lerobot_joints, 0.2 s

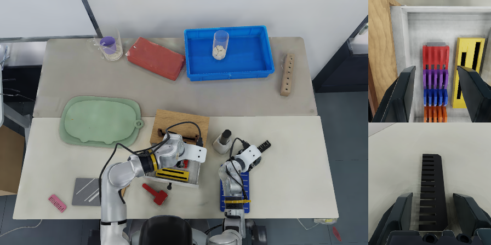R joints -20 -19 -1 8 42 24 -61, 339 -307 8, 52 -69 -50, -80 -60 0, 43. L joints -109 24 -90 17 -51 52 -58, 286 -34 113, -3 -18 -98, -99 16 0, 42. Camera 56 -44 1085, 35 1 -94, 1 -100 -1
{"right_j1.pos": -20.3, "right_j2.pos": -18.7, "right_j3.pos": -1.1, "right_j4.pos": 7.6, "right_j5.pos": 41.8, "right_j6.pos": 23.9, "right_j7.pos": -61.4, "right_grip.pos": 52, "left_j1.pos": -109.1, "left_j2.pos": 23.8, "left_j3.pos": -90.3, "left_j4.pos": 16.8, "left_j5.pos": -51.0, "left_j6.pos": 52.0, "left_j7.pos": -58.1, "left_grip.pos": 51}

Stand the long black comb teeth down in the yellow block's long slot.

{"right_j1.pos": -20.0, "right_j2.pos": -18.8, "right_j3.pos": -1.1, "right_j4.pos": 7.5, "right_j5.pos": 42.0, "right_j6.pos": 24.0, "right_j7.pos": -61.1, "right_grip.pos": 45, "left_j1.pos": -109.2, "left_j2.pos": 24.9, "left_j3.pos": -89.9, "left_j4.pos": 16.1, "left_j5.pos": -51.3, "left_j6.pos": 51.9, "left_j7.pos": -58.0, "left_grip.pos": 48}
